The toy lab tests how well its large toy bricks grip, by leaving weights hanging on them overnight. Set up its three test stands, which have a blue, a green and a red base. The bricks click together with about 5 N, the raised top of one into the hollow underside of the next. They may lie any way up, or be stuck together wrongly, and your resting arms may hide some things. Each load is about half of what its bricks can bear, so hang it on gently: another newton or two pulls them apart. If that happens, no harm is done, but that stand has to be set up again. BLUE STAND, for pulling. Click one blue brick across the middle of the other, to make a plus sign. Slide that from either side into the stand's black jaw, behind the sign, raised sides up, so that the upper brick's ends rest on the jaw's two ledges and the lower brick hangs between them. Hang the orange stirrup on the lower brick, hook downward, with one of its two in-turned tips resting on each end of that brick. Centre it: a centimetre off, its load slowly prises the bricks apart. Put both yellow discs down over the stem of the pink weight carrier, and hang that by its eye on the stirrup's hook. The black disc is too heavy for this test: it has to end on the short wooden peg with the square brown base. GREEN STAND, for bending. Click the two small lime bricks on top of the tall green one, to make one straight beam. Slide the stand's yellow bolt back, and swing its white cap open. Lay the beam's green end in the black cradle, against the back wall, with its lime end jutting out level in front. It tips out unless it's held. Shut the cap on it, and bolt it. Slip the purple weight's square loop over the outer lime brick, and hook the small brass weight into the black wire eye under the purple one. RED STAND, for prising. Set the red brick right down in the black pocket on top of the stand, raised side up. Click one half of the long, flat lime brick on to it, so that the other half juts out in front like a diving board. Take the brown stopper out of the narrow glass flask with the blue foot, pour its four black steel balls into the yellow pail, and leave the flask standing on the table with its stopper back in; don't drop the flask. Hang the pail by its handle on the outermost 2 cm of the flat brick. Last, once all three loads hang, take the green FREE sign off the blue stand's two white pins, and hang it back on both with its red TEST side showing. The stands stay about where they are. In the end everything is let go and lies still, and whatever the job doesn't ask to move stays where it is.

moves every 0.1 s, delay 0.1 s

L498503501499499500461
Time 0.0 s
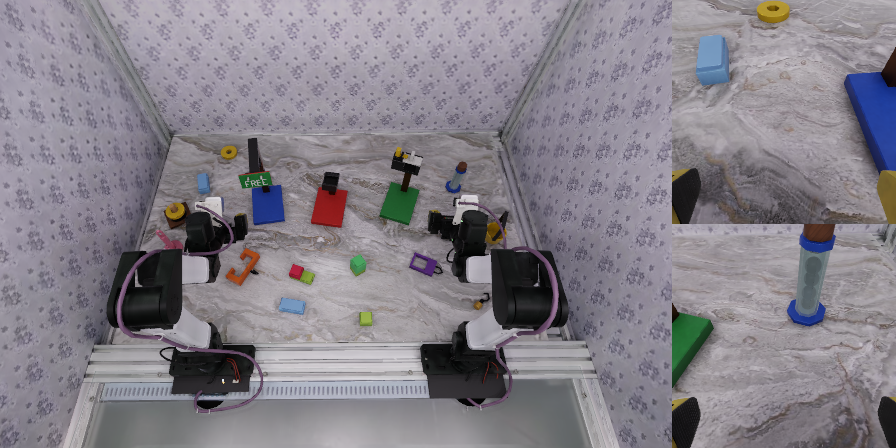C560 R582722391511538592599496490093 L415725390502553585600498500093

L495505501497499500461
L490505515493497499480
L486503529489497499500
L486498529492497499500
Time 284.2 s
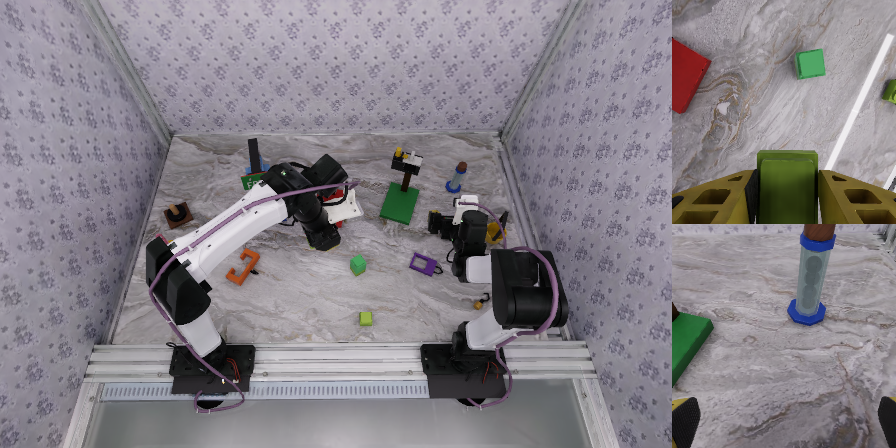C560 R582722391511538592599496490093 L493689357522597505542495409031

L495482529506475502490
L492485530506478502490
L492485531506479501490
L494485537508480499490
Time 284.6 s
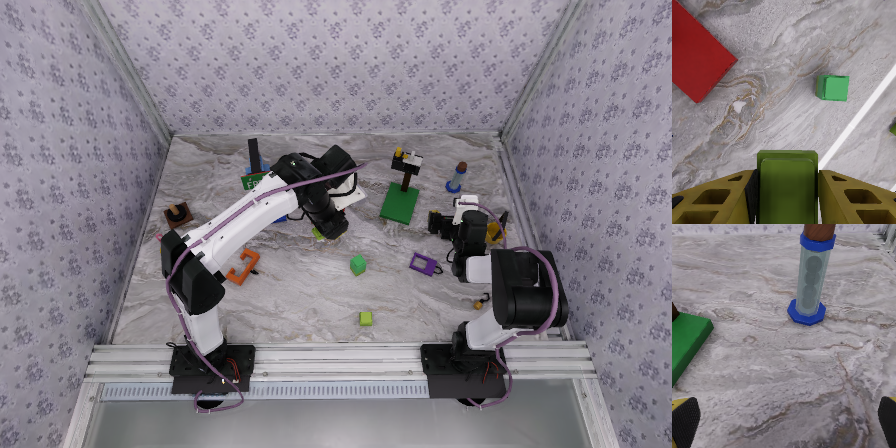C560 R582722391511538592599496490093 L494689363519598509558496419031

L496487541509481498490
L499488543510482498490
L503487547511482496490
L503489552512481496490
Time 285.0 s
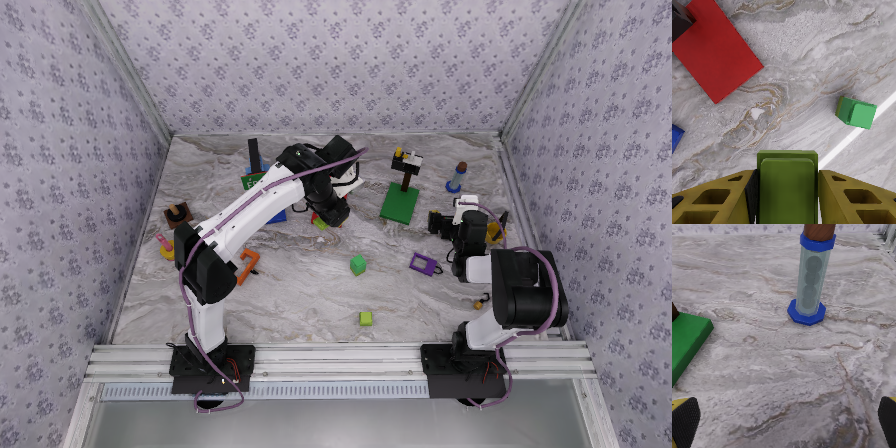C560 R582722391511538592599496490093 L495691372517598513570497429031

L501490556512479496490
L499491556512479496490
L497493556512478496490
L495494555512478496490
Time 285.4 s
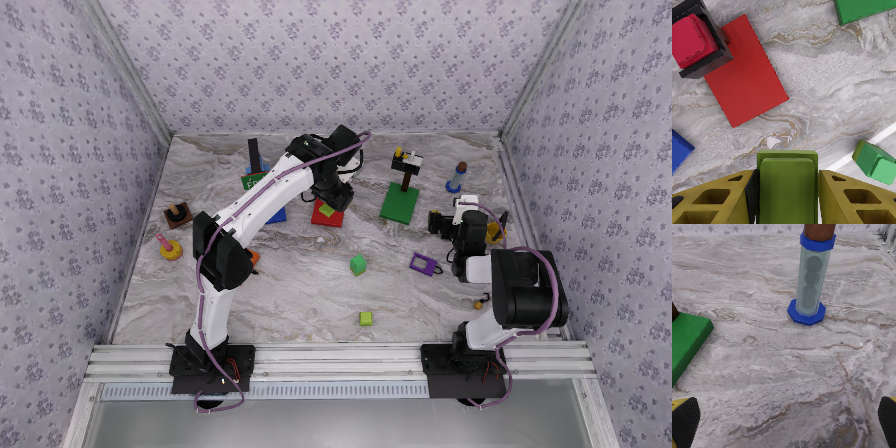C560 R582722391511538592599496490093 L496695385516597519581498442031

L495492553513479496490
L493493555513478496490
L491494555513477496490
L491490546513481497490
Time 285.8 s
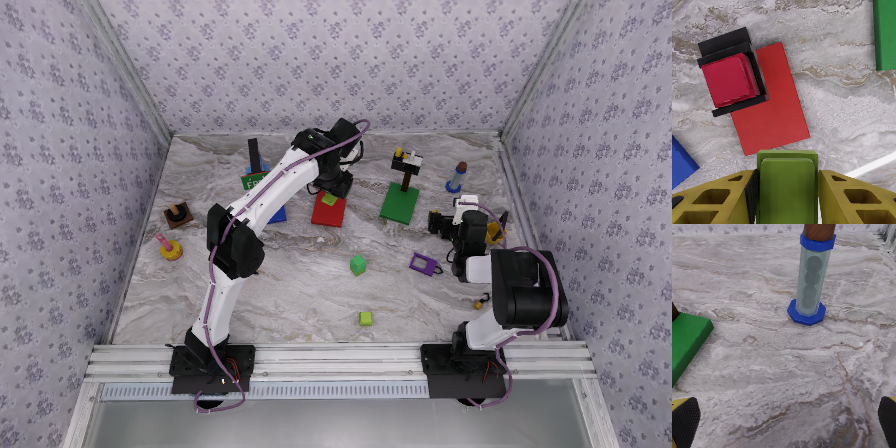C560 R582722391511538592599496490093 L496700397514596525590498457031

L489491542512482497490
L489490541512483497490
L491490533511487498490
L490494523509490500490
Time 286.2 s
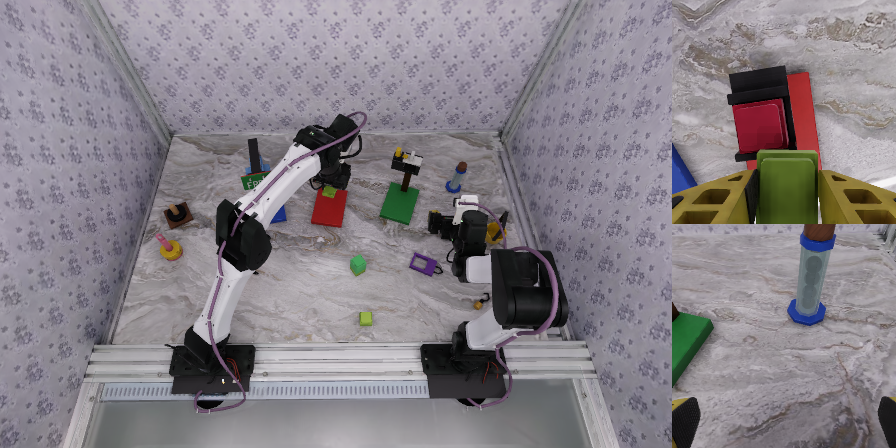C560 R582722391511538592599496490093 L494704404512595529595498468031

L489491519508491501490
L490491521509491500490
L490473519512492498490
L489457517514493496490
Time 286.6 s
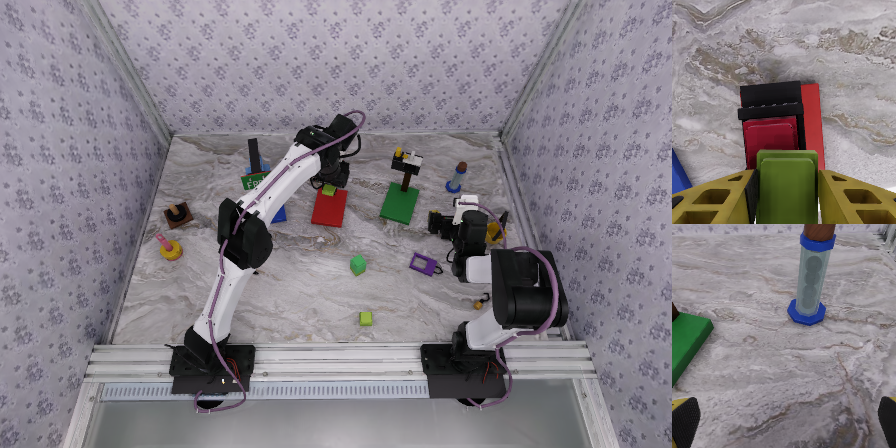C560 R582722391511538592599496490093 L493705407511594531596498473031

L489457514514494496490
L489457512515494496490
L489457511514494496490
L490456511514494496490
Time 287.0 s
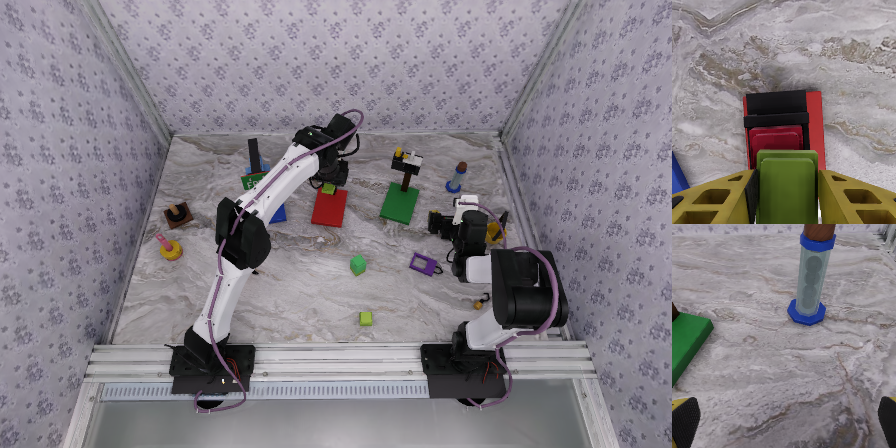C560 R582722391511538592599496490093 L493705407511594532597498474031

L495461511512496496490
L497466509511497497490
L498469507510497497490
L500471506509498497490
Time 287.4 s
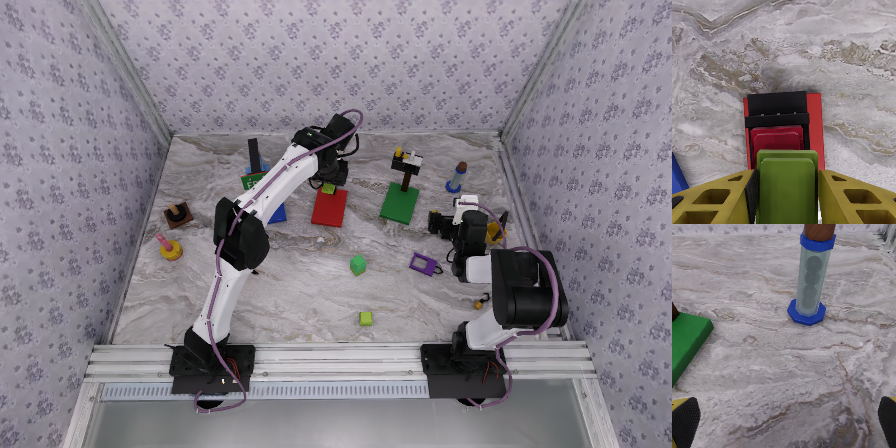C560 R582722391511538592599496490093 L493705408512593533597497474031

L501472506508498497490
L502474505507498497490
L503476504507499497490
L504478504506499497490
L504479504506499497490
L503478505506499497490
L503478505507499497490
L503478505507499497490
L503478505507499497490
L502479505506499497490
L502479505506498497490
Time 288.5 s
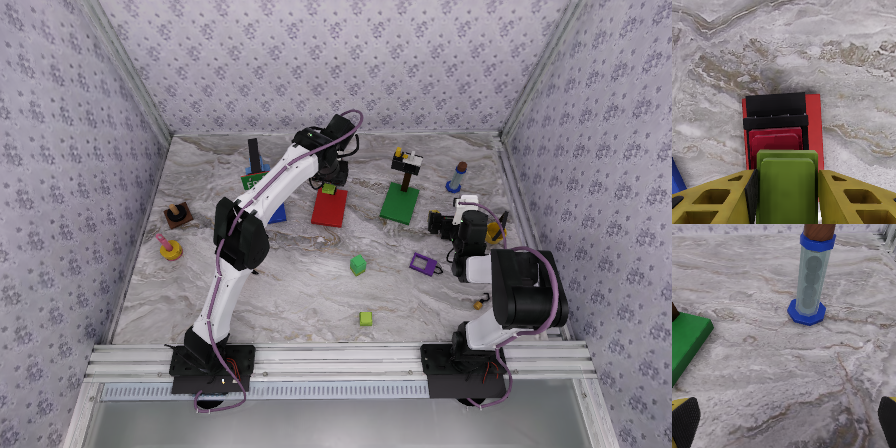C560 R582722391511538592599496490093 L493705408512593534597497474031

L502479504506499498490
L502479504506499498490
L502479504506499497490
L502479504506499497490
L502479504506499497490
L502479504506499498490
L502479504506499498490
L502480503506499498490
L502480503506499497490
L502480503506499497490
L502479503505499497490
L501479502505499498490
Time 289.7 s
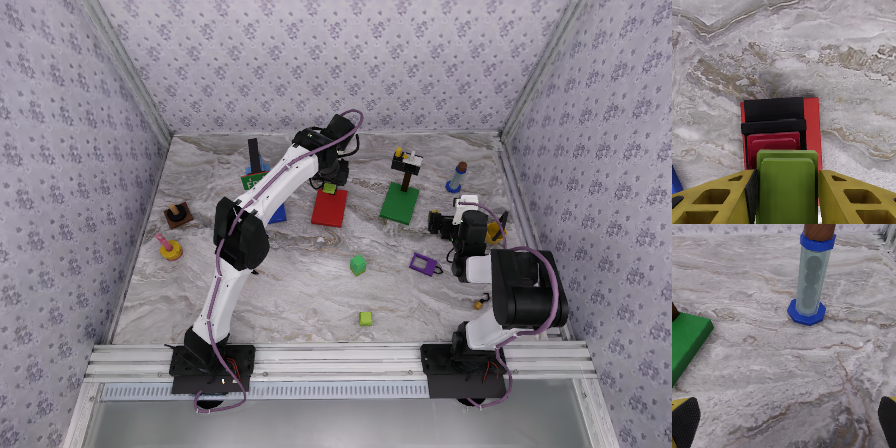C560 R582722391511538592599496490093 L494705408513593535597496474031

L501479502505499498490
L500479502505499498490
L501479502505499498490
L501479502505499498490
L501479502505499498490
L501479502505499498490
L501479502505499498490
L501479502505499498490
L501480502505499498490
L500481502504499498490
L499482502504499498490
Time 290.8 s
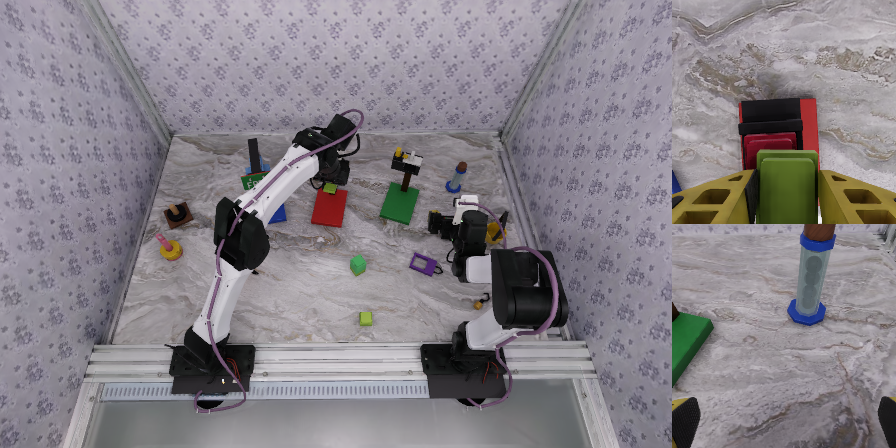C560 R582722391511538592599496490093 L494705408513593535597496475031

L499482502504499498490
L498483502504499499490
L498483502504499499490
L498483502504499499490
L499483502504499499490
L498483502504499499490
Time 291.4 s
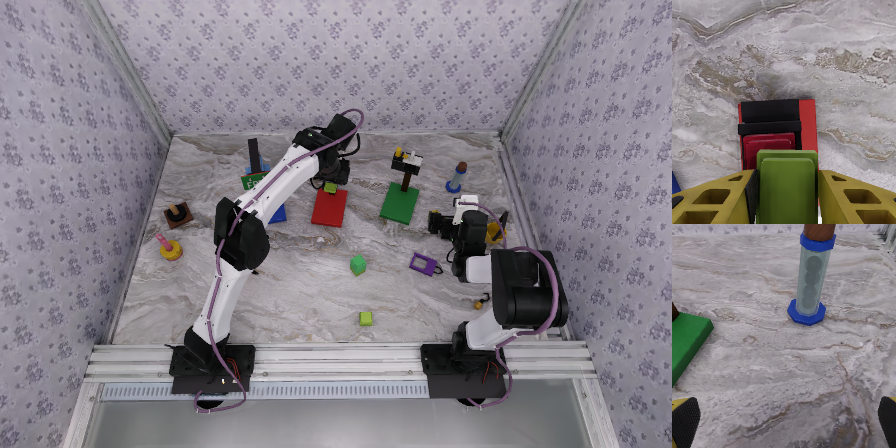C560 R582722391511538592599496490093 L495704408514593535597495475031

L498484501504499499490
L498487501503499500490
L498489501
L498491501
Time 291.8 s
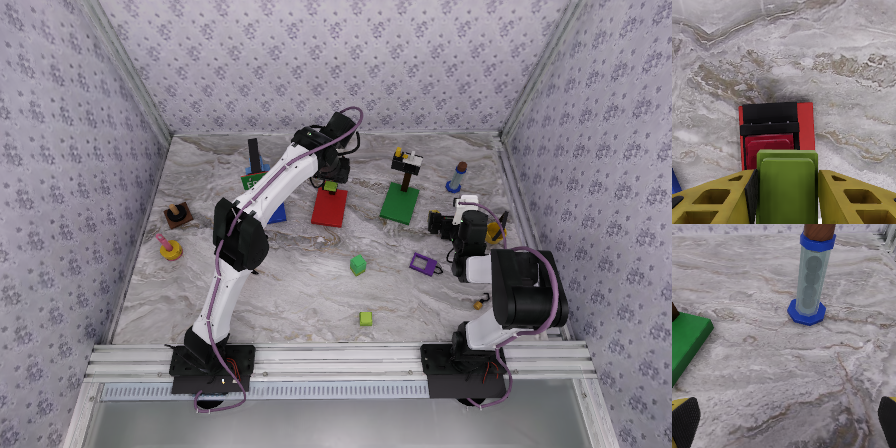C560 R582722391511538592599496490093 L495702409515592537597495475031

L497492500
L497493500
L497494500
L497494500
L497495500
L497494500
L497494500
L496495500
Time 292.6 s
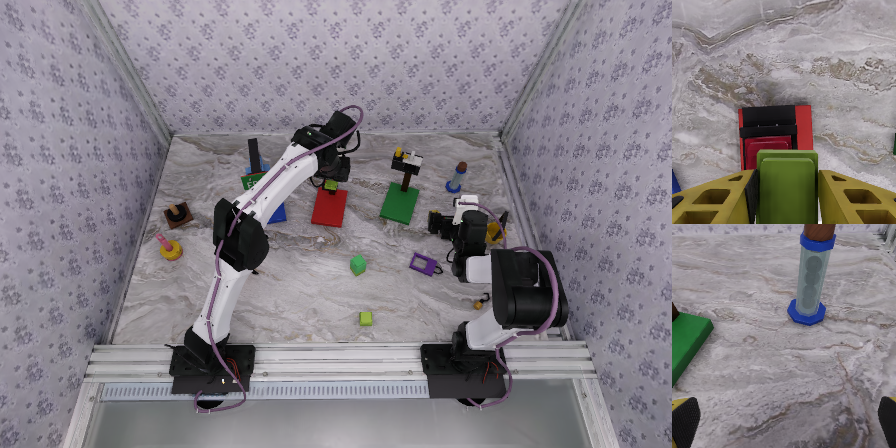C560 R582722391511538592599496490093 L495701409515591538597494475031

L496497499
L496497499
L496497499
L496497499
L496497499
L496497499
L496497499
L496497499
L496497499
L496497499
L496497499
L497497499
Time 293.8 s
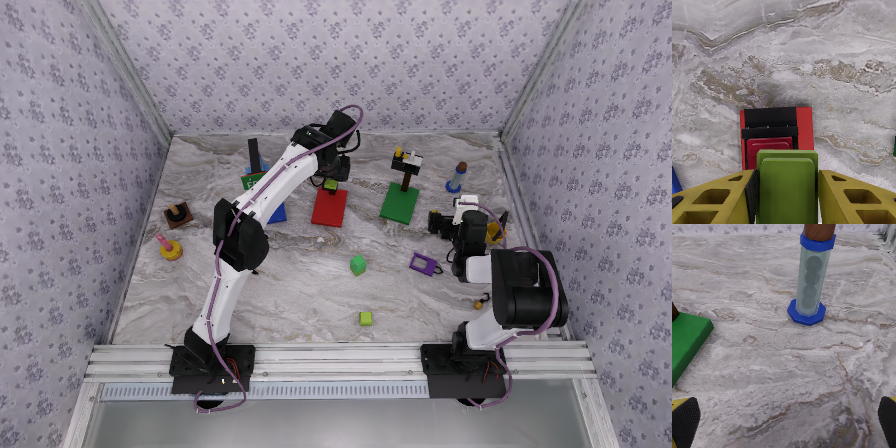C560 R582722391511538592599496490093 L495701409514591538597495475031

L498498499
L498499499
hold
L497501501500499500490
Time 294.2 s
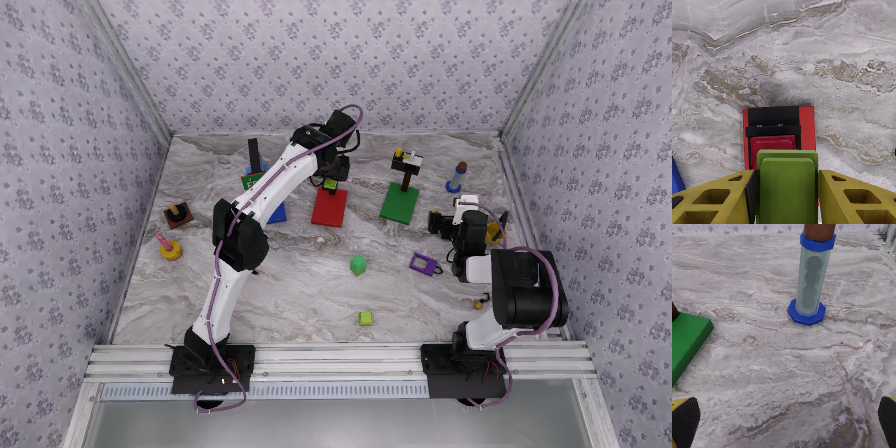C560 R582722391511538592599496490093 L494701409514591539597495476031

L495503502500498500490
L495503502
L494506504500496500490
L493510505500496501490
L493511505500496501490
L495510504
